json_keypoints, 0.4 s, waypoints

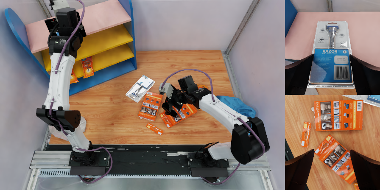R 257 -110 125, 22 64 -74, 94 -33 -1, 90. L 463 364 447, 79 54 -27, 54 -84 -9, 81. Camera -159 2 961, 50 3 -86, 1 -100 -3
{"right": {"points": [231.1, -186.2, 213.8, 205.3, -91.3, 125.8, 308.8, -127.8, 124.5]}, "left": {"points": [368.1, 299.1, 480.1, 490.7, 322.2, 442.8, 436.0, 406.6, 452.0]}}

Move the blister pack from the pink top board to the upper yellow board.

{"right": {"points": [230.9, -186.0, 213.8, 205.1, -91.1, 125.9, 308.6, -127.6, 124.6]}, "left": {"points": [190.0, 221.9, 501.1, 306.0, 259.6, 480.7, 274.0, 310.3, 480.3]}}
